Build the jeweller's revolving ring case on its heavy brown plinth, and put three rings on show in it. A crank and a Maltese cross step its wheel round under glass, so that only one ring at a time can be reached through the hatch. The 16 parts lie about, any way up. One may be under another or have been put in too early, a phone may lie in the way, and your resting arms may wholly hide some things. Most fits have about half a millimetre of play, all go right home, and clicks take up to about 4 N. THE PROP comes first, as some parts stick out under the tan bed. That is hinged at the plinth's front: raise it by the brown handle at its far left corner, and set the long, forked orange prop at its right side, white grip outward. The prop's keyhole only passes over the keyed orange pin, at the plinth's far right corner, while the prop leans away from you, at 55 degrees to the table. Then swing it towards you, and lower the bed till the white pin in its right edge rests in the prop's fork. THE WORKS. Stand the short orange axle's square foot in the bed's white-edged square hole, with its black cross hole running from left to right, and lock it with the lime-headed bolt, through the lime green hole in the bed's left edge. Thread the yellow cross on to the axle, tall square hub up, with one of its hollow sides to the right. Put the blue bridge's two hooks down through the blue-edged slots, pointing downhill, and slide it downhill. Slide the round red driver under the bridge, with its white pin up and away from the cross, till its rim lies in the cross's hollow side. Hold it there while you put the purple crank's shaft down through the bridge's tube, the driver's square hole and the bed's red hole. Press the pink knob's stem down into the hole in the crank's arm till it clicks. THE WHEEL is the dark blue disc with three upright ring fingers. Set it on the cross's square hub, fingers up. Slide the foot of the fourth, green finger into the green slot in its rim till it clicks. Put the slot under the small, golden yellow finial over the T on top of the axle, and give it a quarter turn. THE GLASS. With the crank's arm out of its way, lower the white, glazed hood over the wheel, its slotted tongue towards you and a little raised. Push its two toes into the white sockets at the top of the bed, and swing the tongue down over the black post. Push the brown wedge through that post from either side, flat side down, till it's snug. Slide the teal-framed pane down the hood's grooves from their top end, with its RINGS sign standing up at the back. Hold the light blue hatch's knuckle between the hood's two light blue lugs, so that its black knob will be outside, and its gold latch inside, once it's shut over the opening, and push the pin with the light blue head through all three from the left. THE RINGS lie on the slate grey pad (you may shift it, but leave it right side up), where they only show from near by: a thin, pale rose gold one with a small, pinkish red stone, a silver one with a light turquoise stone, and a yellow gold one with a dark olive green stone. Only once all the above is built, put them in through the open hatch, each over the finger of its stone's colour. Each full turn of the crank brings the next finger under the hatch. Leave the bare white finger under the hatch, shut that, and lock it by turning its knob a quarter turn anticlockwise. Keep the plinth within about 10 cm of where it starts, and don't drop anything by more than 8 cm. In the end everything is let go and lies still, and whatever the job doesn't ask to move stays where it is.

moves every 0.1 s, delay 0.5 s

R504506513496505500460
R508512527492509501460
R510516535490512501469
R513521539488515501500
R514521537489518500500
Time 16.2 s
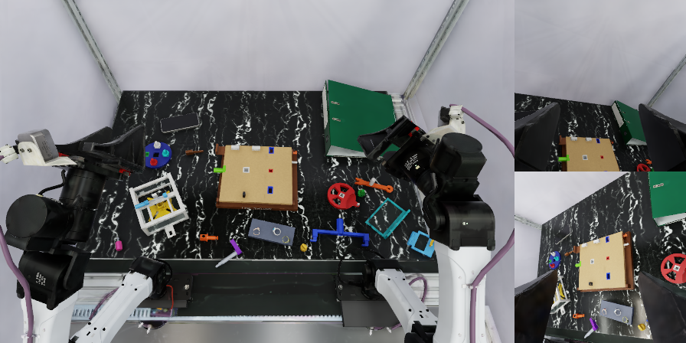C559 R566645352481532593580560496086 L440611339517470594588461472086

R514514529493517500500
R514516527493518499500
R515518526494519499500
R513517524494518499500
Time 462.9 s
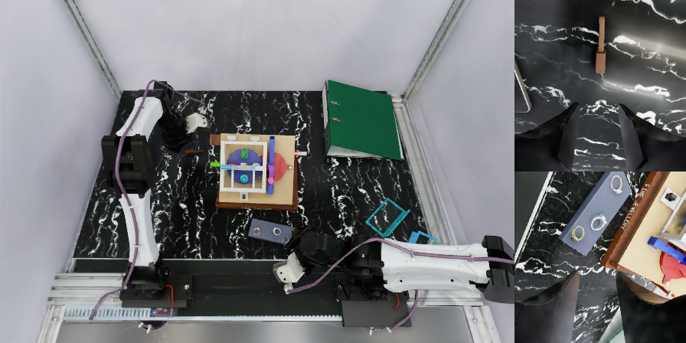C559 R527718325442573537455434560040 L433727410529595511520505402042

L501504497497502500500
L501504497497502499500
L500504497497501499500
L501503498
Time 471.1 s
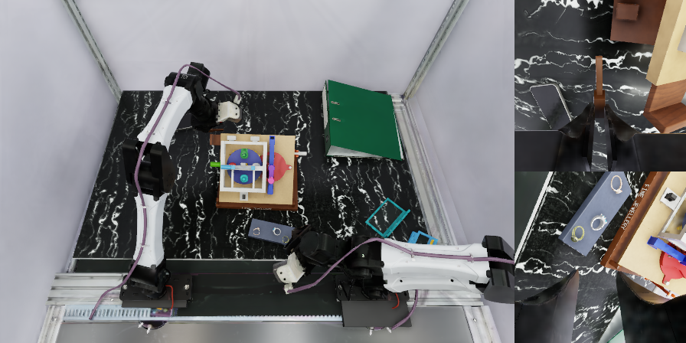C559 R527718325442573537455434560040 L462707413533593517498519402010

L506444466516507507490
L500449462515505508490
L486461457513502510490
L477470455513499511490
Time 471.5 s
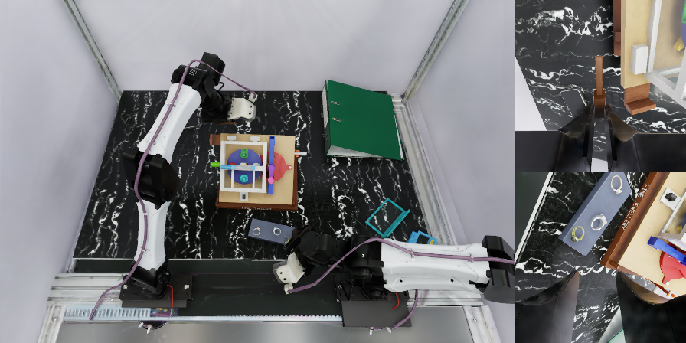C559 R527718325442573537455434560040 L473690406534591525486531406010

L467488461510495512490
L464499470509492511490
L463506481509490510490
L466519489508488509490
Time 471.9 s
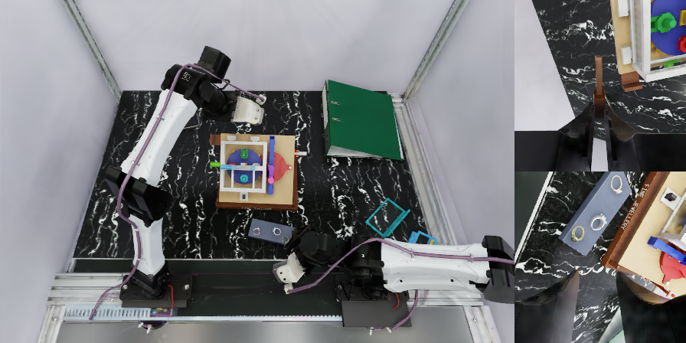C559 R527718325442573537455434560040 L478669393537586537477547414010

L467526493507487509490
L468529494507487508490
L479520502506489506490
L481523504506489505490
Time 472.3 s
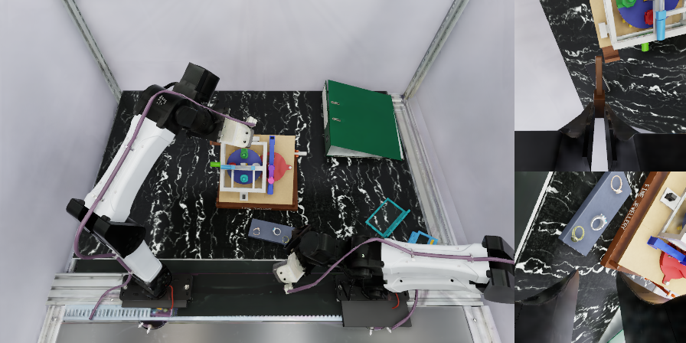C559 R527718325442573537455434560040 L469662375530585544474552419010

L481528505506489504490
L477540501505487505490
L482530504505490505490
L484528507506490504490
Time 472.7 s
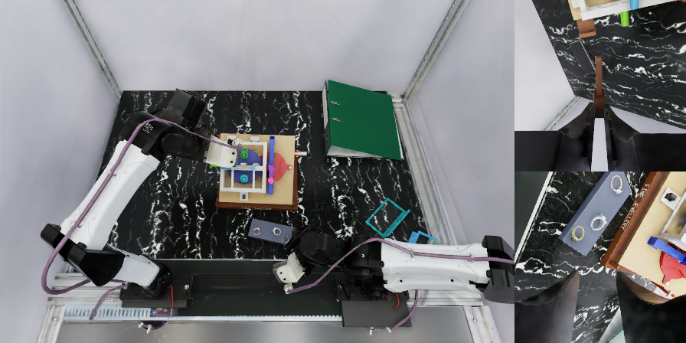C559 R527718325442573537455434560040 L459668367520585548477552418010

L486532508506490503490
L482544504504488504490
L485533505504490503490
L488532507505490502490
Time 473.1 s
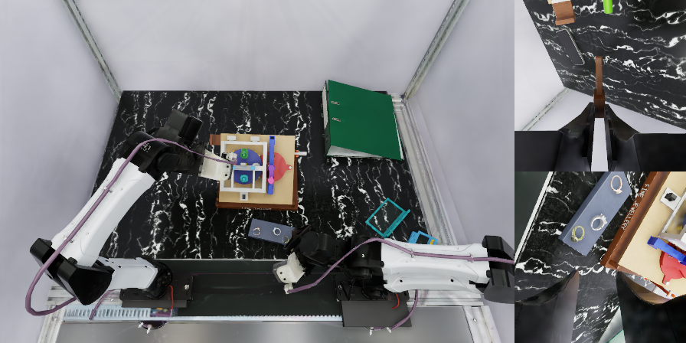C559 R527718325442573537455434560040 L453677362514585550481552417010

L490535508506490501490
L488546505505490502490
L490536506504491502490
L496534508505492501490
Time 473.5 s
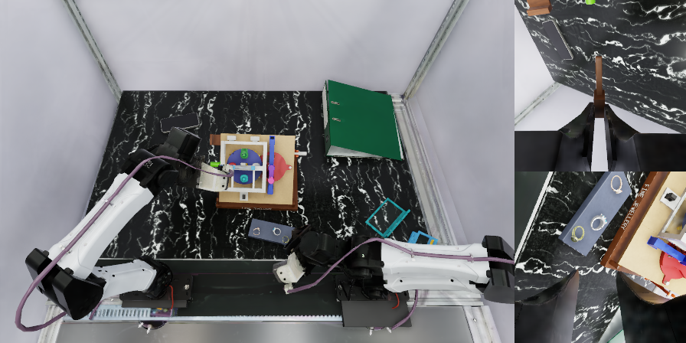C559 R527718325442573537455434560040 L449686359510585552484553416010

L500535510506493499490
L502546506506494499490
L501537506505495500490
L510532509506497497490
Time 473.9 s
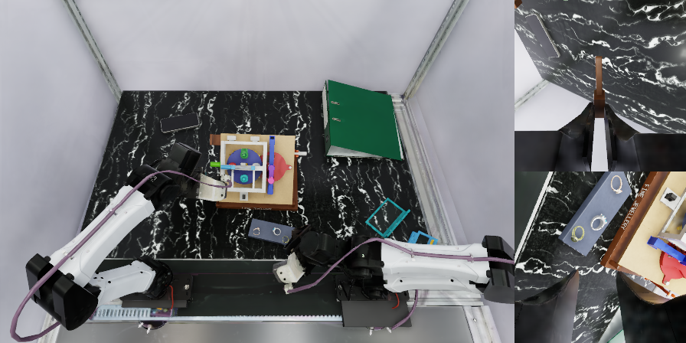C559 R527718325442573537455434560040 L446697357507585552489553416010

L517529512507498494490
L523538511507500493490
L531539510505502492490
L539534512505504490490
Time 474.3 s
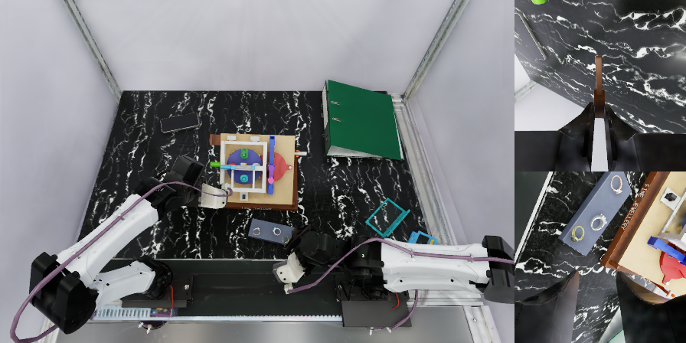C559 R527718325442573537455434560040 L446709356506585553492553416010

L541526513505505489490
L536518512505504490490
L529514510504503492490
L524512508504502494490
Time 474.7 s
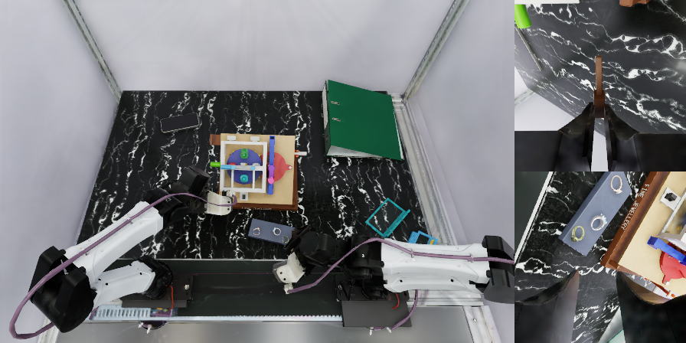C559 R527718325442573537455434560040 L451717356511583555494556417010

L521513507503502495490
L513513505502501497490
L511513504501500497490
L509513503501500498490
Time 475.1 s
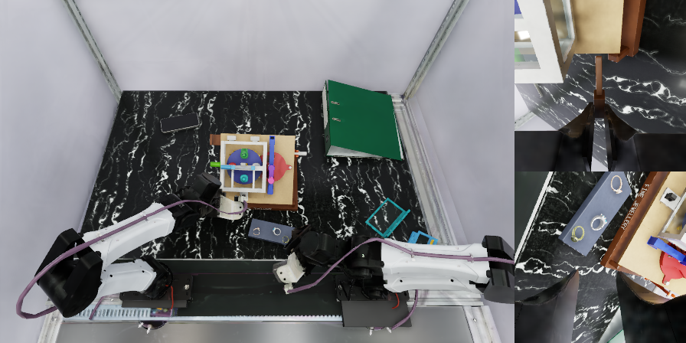C559 R527718325442573537455434560040 L461723357522580556493558419010

L510515503500500499490
L506515502
L506514503
L506511503
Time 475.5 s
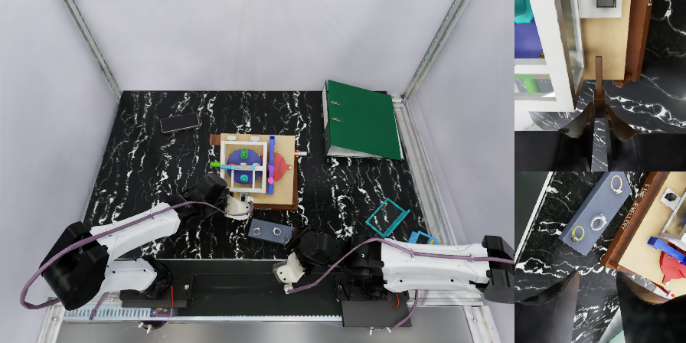C559 R527718325442573537455434560040 L468723359530577557493561421010

L505510504
L506509505
L507507506502497500490
L506506507503497500490
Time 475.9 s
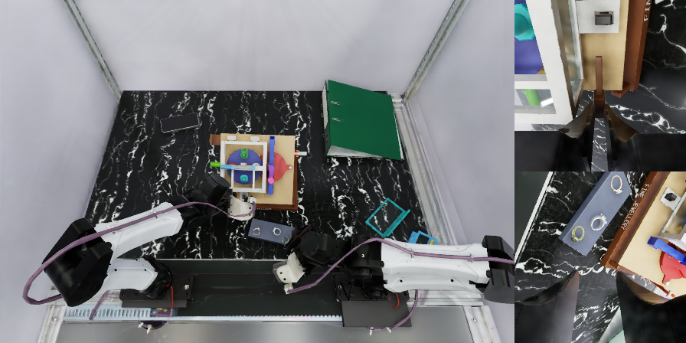C559 R527718325442573537455434560040 L471724359532577556493560421010

L504504508503497500490
L502502510504497500490
L502503509503497500490
L501503509503497500490
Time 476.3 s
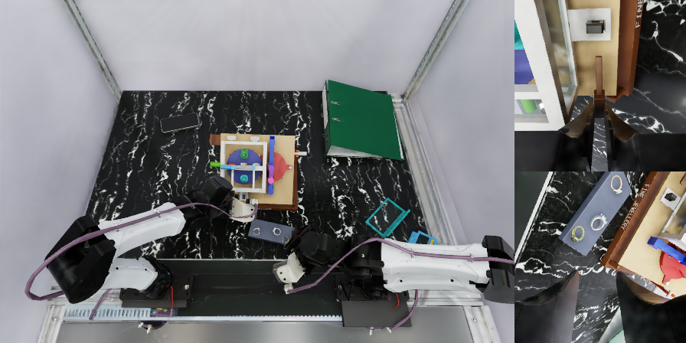C559 R527718325442573537455434560040 L472726357533578554492559420010

L501503509503497500490
L501502508503497500490
L500500506503498500490
L500499504
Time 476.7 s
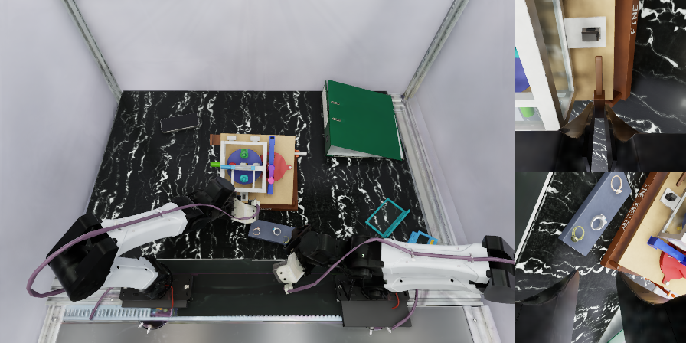C559 R527718325442573537455434560040 L473726357533578553492559420010

L499500502
hold
L498502498
L498503497
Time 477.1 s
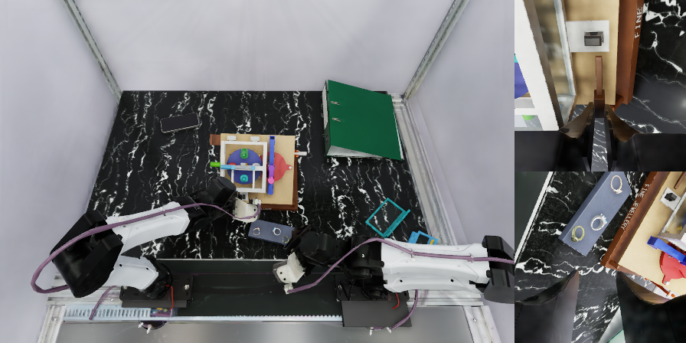C559 R527718325442573537455434560040 L474727358533577555493560420010

L498503497
L498503497
L498503497
L498503497
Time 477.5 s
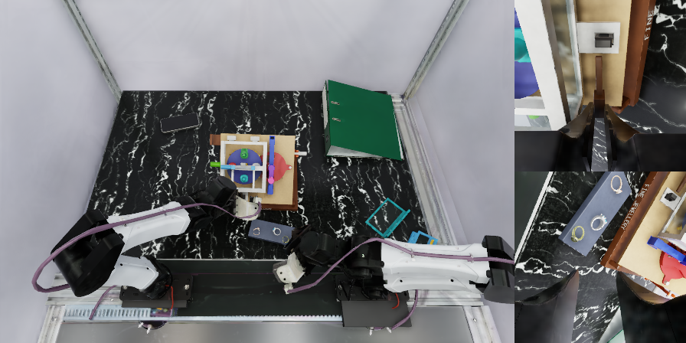C559 R527718325442573537455434560040 L474726360533575557494562422010

L498503497
L499503498498500501490
L499503498
L500504498498499502490
L502503498497499502490
L502503499498499502490
L503499501
L505495504500499500490
L506494504500498500490
L507494505
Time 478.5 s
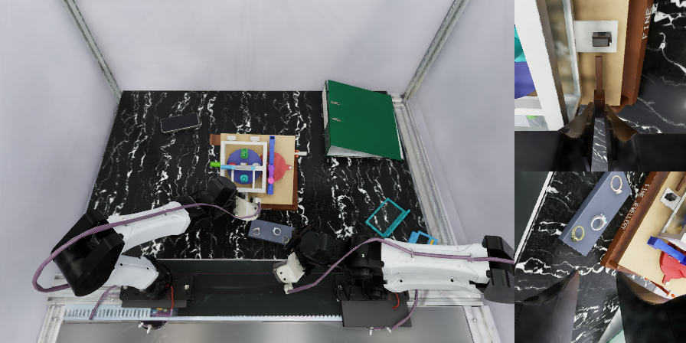C559 R527718325442573537455434560040 L474727359532576556494561421010

L507493506
L507492506
L507492506
L508491506
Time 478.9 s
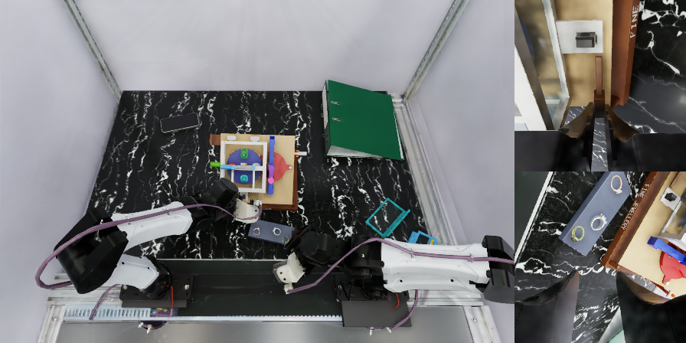C559 R527718325442573537455434560040 L474729358530579554493558419010

L508491506
L509491506
L509491506
L510490506
